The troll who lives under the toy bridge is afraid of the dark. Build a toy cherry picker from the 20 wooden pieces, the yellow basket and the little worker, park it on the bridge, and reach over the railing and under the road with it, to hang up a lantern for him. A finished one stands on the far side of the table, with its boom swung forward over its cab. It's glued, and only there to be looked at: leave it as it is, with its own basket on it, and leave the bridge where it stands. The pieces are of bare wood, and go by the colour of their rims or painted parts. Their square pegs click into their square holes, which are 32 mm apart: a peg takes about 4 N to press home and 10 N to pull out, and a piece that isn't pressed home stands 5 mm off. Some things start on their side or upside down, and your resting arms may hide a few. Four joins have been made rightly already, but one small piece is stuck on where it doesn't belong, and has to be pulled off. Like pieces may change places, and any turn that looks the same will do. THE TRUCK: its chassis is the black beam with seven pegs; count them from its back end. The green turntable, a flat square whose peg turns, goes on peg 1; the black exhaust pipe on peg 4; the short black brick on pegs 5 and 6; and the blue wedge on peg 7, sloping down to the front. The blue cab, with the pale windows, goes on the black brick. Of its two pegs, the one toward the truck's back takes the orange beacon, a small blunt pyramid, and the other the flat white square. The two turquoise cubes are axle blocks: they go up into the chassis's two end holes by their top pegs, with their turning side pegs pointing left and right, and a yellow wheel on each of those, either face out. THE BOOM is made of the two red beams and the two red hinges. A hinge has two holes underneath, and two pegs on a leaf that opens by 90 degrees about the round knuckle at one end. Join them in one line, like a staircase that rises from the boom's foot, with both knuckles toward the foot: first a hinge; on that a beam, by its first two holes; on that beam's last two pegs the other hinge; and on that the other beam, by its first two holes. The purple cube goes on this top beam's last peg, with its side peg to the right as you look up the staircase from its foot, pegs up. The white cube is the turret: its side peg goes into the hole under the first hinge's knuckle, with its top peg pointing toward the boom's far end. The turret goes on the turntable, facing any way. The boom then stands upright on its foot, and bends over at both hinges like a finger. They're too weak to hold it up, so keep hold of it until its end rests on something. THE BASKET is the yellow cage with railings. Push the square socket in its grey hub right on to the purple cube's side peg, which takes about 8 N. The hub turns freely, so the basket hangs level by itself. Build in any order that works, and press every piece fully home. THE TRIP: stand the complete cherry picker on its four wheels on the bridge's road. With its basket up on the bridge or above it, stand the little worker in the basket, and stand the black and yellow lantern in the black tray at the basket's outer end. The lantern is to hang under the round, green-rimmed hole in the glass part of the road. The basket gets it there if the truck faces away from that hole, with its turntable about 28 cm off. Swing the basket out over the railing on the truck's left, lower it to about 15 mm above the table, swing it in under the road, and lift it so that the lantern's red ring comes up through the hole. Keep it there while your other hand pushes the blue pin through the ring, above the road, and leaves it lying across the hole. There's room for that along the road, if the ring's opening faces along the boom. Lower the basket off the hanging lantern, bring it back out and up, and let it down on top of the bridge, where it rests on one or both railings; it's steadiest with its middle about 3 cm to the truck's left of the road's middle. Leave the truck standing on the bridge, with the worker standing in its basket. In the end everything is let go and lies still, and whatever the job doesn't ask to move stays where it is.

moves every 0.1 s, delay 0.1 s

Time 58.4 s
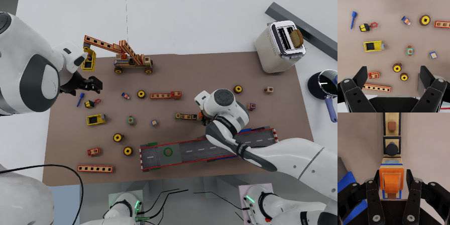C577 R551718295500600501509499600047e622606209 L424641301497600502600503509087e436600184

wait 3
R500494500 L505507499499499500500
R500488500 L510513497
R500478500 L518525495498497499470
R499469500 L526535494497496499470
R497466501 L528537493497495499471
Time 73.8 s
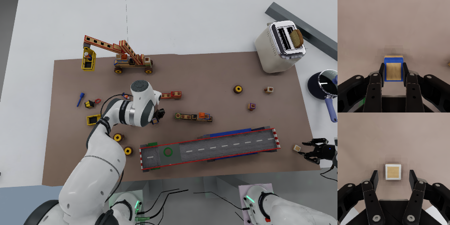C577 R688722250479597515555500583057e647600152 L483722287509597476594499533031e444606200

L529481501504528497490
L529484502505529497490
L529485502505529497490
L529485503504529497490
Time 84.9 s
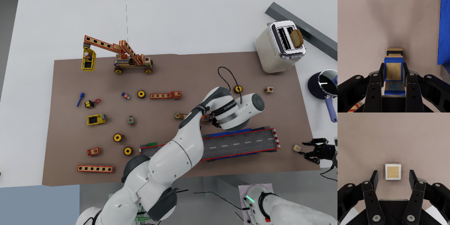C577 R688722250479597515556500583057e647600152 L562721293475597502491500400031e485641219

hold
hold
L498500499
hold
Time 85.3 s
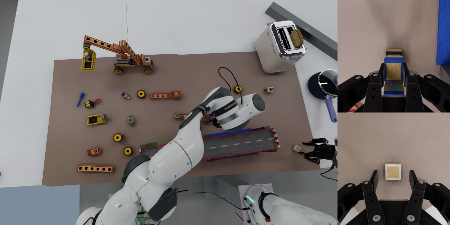C577 R688722250479597515556500583057e647600152 L563721292475597502491500400031e485641219

L498501500
L498501500
L498502500
L498502500
L498502500
L498502500
L498502500
L498503500
L498503500
L498503500
L498503499
L497503499
L497504499
L497504499
L497504499
L497504499
L497504499
L497504499
L497504499
L497504499
L497504499
L497504499
L497504499
L497503499
L498501500
L497501500
L497502500
L496502500
L496502501
L496502501
L495502501
L495502502
L494502502
L495502501
L497503500
hold
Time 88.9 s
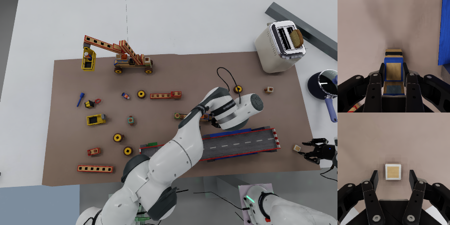C577 R688722250479597515556500583057e647600152 L562723293475597502491499400031e485641219

L501497499
L501497499
L501497499
L501497499
L501497499
L501497499
L501497499
L501498499
hold
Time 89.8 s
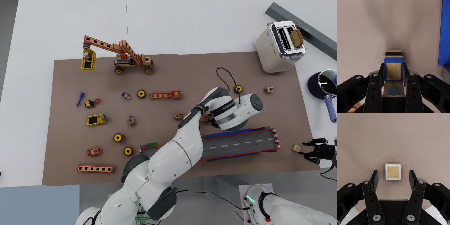C577 R688722250479597515556500583057e647600152 L562723293475597502491500400031e485641219

L501500500
L501502500
L501504500
L501506500
L501508499
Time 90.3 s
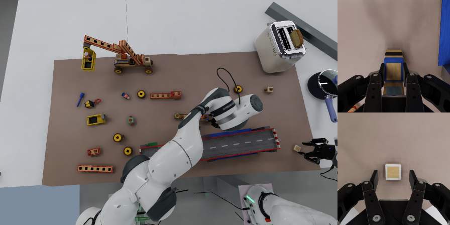C577 R688722250479597515556500583057e647600152 L562723292475597502491500400031e484641219

L501510499499500501490
L501511499
L501512499
L501513499
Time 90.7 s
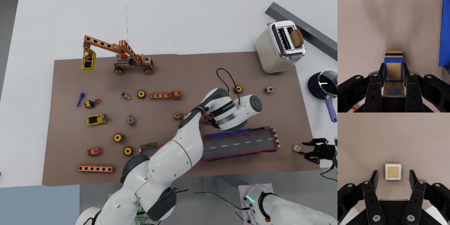C577 R688722250479597515556500583057e647600152 L562724292475597502491500400031e484641219

L501514499
L501515498
L501515498
L501515498
L501515498
L501515498
L501514499
L501510500
L501507500
L501504501
L501501501500500501490
L501501501
L501501501
L501501501
L501501501
L501501501
L501501501
L501501501
L501501501
L501501501
L501501501
L501501501500500501516
L501501501500500501516
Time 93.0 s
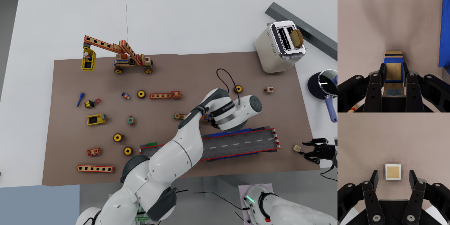C577 R688722250479597515556500583057e647600152 L562724292475597502491500400031e484641219

L501501501500500501516
L502501502500500501510
L502499503
L501497504
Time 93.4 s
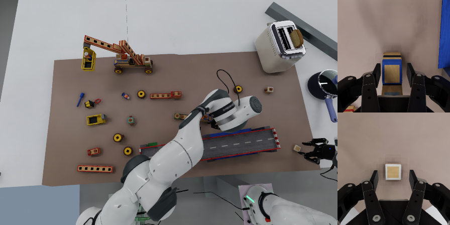C577 R688722250479597515556500583057e647600152 L562726291474597502490499400047e485641219

L501496504
L501496504
L501498503
hold
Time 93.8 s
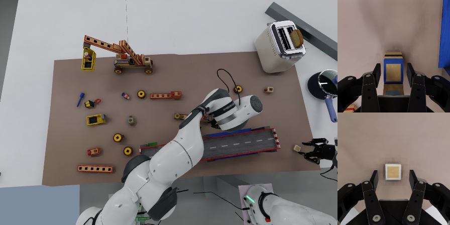C577 R688722250479597515556500583057e647600152 L562725292474597502491500400047e485642219

hold
hold
hold
hold
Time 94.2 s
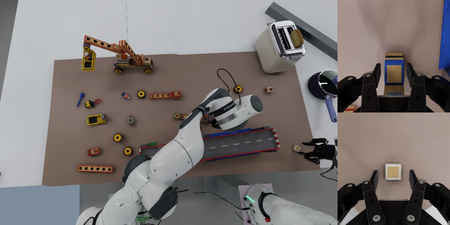C577 R688722250479597515556500583057e647600152 L562725292474597502491499400047e486643219

L499498501
L499498501
L499499501
L499499500
hold
R499504500
R499508500
R499509500
R499511500
R499512501
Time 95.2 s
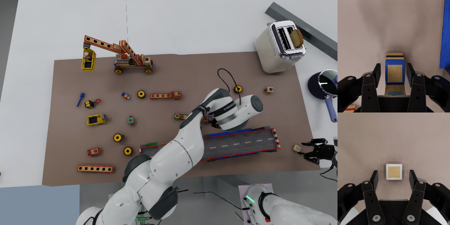C577 R688723249478597514556501583057e648600153 L562725292474596502491500400047e486643219

R500512502
R499513503
R498511503
R497511502503501500500
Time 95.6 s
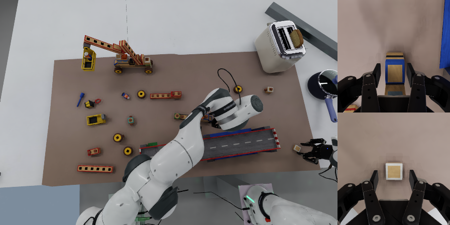C577 R689726249479597512556502583057e648599155 L562725293474596502491500400047e486643219

R497510502503501500500
R497508502503501500500
R496506502503500501500
R496505502504500501500
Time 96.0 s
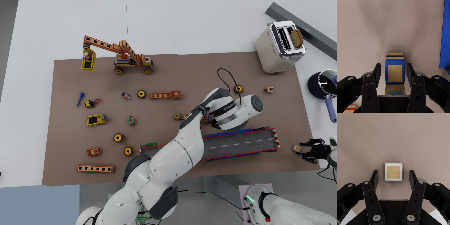C577 R689727249480597512556502583057e649599157 L562725293474596502491500400047e486643219

R496504502504500501500
R497504502504500501500
R497504501
R497502501
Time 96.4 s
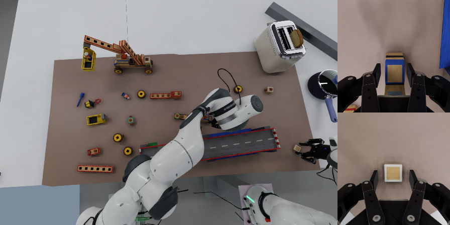C577 R689728249479597514556500583057e649599157 L562725292474596502491500400047e486643219

R498500501
R498499501
R499498501
hold
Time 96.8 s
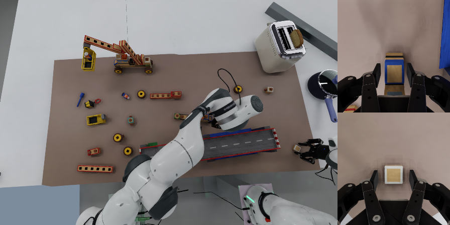C577 R688729250479597515556500583057e649599157 L562725292474596502490500400047e486643219

hold
hold
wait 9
R499500499500500500460
R499500499499500500460
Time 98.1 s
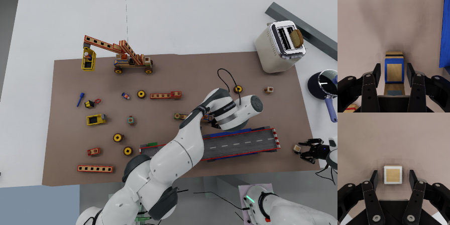C577 R688728250479596515556499583057e649599156 L562725292473596502490500400047e485642219

R499501499499500500460
R499501499499500500460
R499501499499500500469
R499501499499500500469
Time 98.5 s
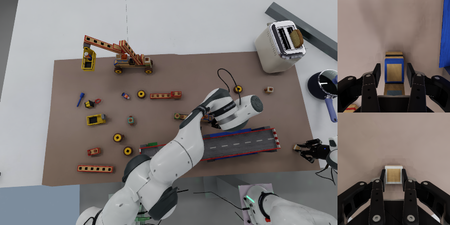C577 R688728250479596516556499583031e649599156 L562725292473596502490500400047e485642219

R499501499499500500469
hold
hold
hold
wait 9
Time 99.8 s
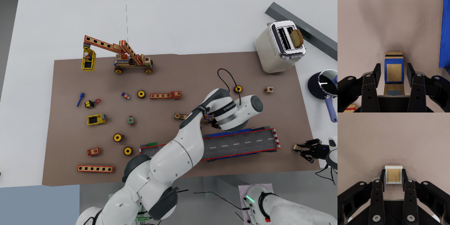C577 R688728250479596515556499583031e649599156 L562725292474596502490500400047e485642219

hold
hold
hold
R501501499
hold
R501501499
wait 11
R501495499 L501496500
R501489499 L502493500
R494474501 L505483500500499499500
R489460505501499499490 L508473500500499498500
R475444513503498499490 L511463499499499494500
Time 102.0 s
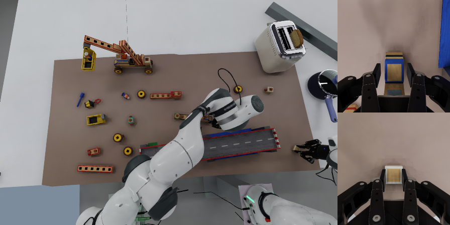C577 R687728249478597512555502583031e649599156 L563724292474597502490500400047e485642219

R463434519505497499490 L512457498498499492500
R453430521506496499490 L510452496497500488500
R448430521507495499490 L507449494495500484500
R444431522507494500490 L495450495495500483500
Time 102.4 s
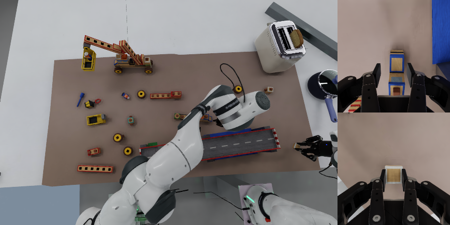C577 R676713252478597508552505585031e645602147 L567711293483598504492502400047e483638218

R441432524507494501490 L482453496495500483500
R455449520506496502490 L480469495496501489500
R460456519506496503490 L474481493496499494500
R463460517505497504490 L473491491495497497500
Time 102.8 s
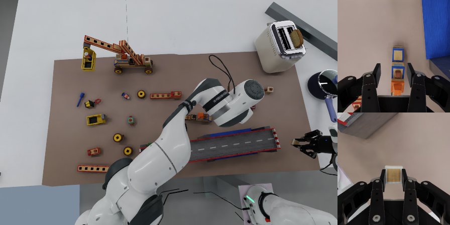C577 R663698257480598508547502588031e643605139 L564698295498600501494501400047e474628217

R460458518505497504490 L472495491494495498500
R465462516505497504490 L478496493495496498500
R460463517506497504490 L475497494494493499510
R456464517506496504490 L472498493493489501510
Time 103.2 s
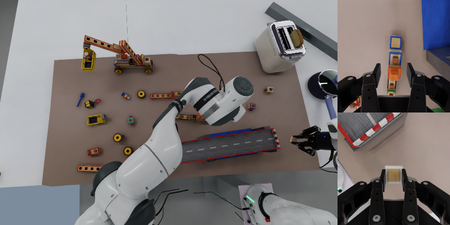C577 R656692260481598507545502589031e643605139 L556696294498600499498498400047e468623215

R451464518505496505490 L468499492492486502509
R460469514505496505490 L475498492493489502500
R458474515505496505490 L474498492493489503500
R454480517504496505490 L472497492493488503500
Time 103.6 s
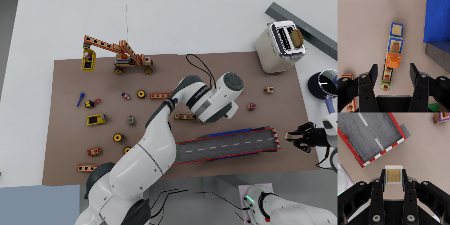C577 R645685263480598508541501591031e645605139 L547697294496600494511494401057e465621215

R447482520504495505490 L468498491492486504500
R455484519504496504490 L474497492493489503500
R454487522503496504490 L473497492493488503500
R453489525503496504490 L472498491492487503500
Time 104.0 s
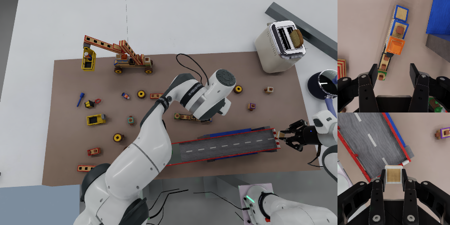C577 R634683265480598507537501593031e645604141 L539698294492599488523491403057e463620214

R447490528504496505490 L468499491492486503500
R454490526504496505490 L474498492493489502500
R452490526503496505490 L474498492493488502500
R450489526503496505490 L473498491492487503500
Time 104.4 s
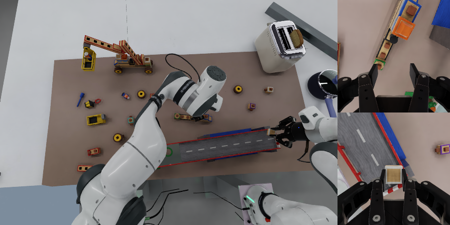C577 R623683268479598506534501594031e646602145 L530700294489598483535487407057e461619215

R445489528503496505490 L470499490491485503500
R453489525504496505490 L476498491493488502500
R451491525503496505490 L476498492493488502500
R449492525503496505490 L474498491493487502500
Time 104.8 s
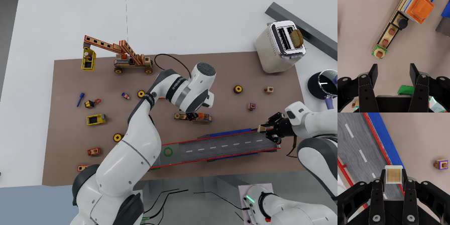C577 R613683272479598505530501595031e645600151 L522701293487596477547485413057e459619215

R444493526503496505490 L471498491492486503500
R451493524503497505490 L477497492493488502500
R450495524503496505490 L477497492493488502500
R448497525503496505490 L476497491492487502500
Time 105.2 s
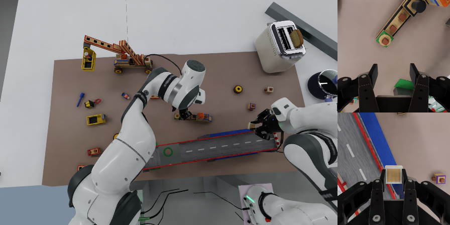C577 R601684276479598504525501597031e643598158 L512703293486594470559484421057e456618216

R443498526503496506490 L473498491492486502500
R450497522503497506490 L479497492493488501500
R449498523502497505490 L478497493493488501500
R448499523502496505490 L477497492493487502500
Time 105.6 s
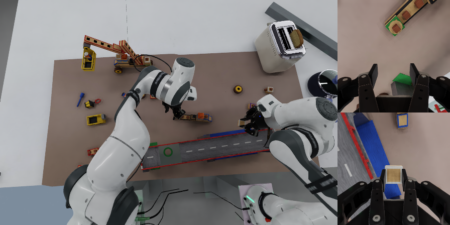C577 R591686280479598504522501598031e641597165 L504705292486592464568483429057e454618217

R442499525503496506490 L474497492492485502500
R449497522503497506490 L481497492493488501500
R448498522502497506490 L480497493493488501500
R446499523502496506490 L479498493493487502500
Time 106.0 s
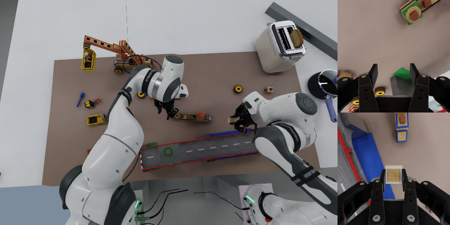C577 R579690284479598503517501598031e638597174 L494706292487589457578483440057e452618217

R441499524502496506490 L476499493492485502500
R448498521502497506490 L482498494493488501500
R448502521502497506490 L478499495493486501500
R448506522502497505490 L473501495492484502500
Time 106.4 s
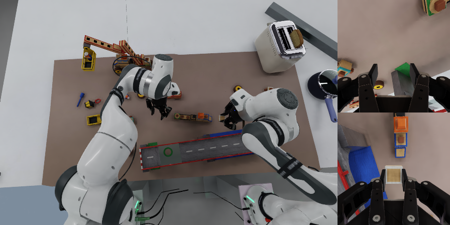C577 R569692287478598502513501599031e634597182 L486707291488587452585485450057e449619218

R453505520503497505490 L476501495492485502500
R460511517503498505490 L472502495491483502500
R469517515503499505490 L470503496490481503500
R477514512503500504490 L477503497491483502500
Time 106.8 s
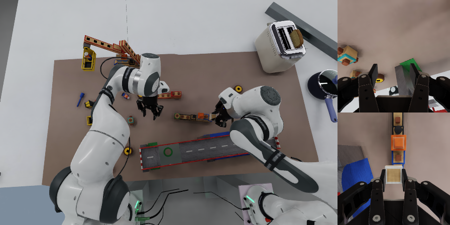C577 R559698291477597501510502599031e630599190 L474708290491583445594488467057e446619219

R481510510503500504490 L475505499491483502500
R483505508503500504490 L473506500491482502500
R485500507503500504490 L479505501492484502500
R485496506504500504490 L477505502492483502500
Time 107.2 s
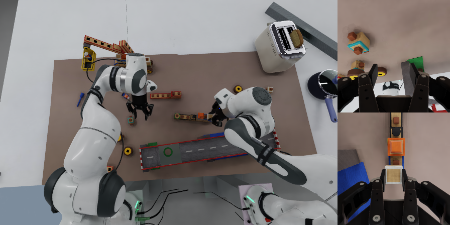C577 R558705292477597500510502599031e629600194 L462710289496579439598493484057e442620221

R486493506504500504490 L478505502492483502500
R486493506504500504490 L479504503492484501500
R486493505504500504490 L488502505493488500500
R486493505504500504490 L493503506494490499500
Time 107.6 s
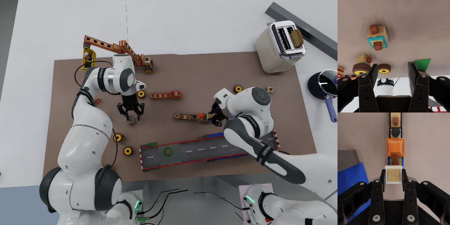C577 R557705292477597500510502599031e628600195 L452712287502575434600498500057e439621222

R487493505503500504490 L497503507495492499500
R489494503502500504490 L498503508496493499500
R492495502501500503490 L499503508496493498500
R496497501 L500502508496494498500
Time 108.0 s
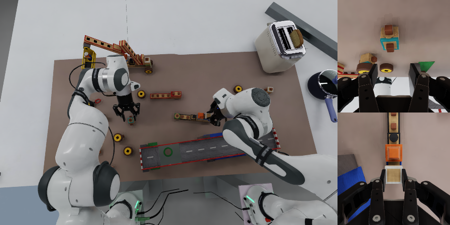C577 R555704293475597503510500599031e628600195 L447714287505573432600501507057e437622223

R498498501 L501501508496494498500
L502502508496495497500
L504504508497495497500
L505505509497496497500
